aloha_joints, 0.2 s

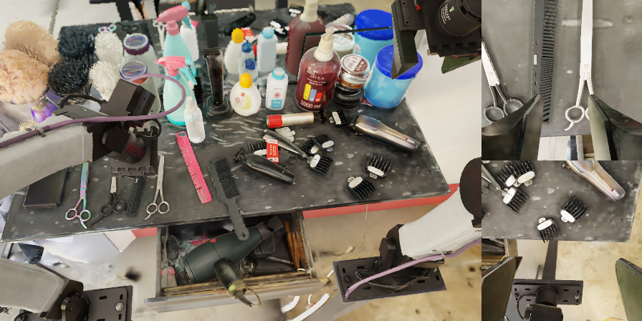R joints -11 86 109 -87 -5 -11, 276 -352 304, 45 2 -89, 3 -100 -1, 87. L joints -31 84 53 -36 -11 -23, 263 177 71, 42 -2 -91, -9 -100 -2, 39. Camera -127 2 709, 53 -6 -85, -11 -99 0
[-0.538, 1.470, 0.920, -0.635, -0.196, -0.404, 0.44, -0.185, 1.506, 1.907, -1.522, -0.095, -0.185, 1.00]

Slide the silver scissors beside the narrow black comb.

[-0.580, 1.532, 0.891, -0.510, -0.245, -0.478, 0.41, -0.185, 1.506, 1.907, -1.522, -0.095, -0.185, 1.00]
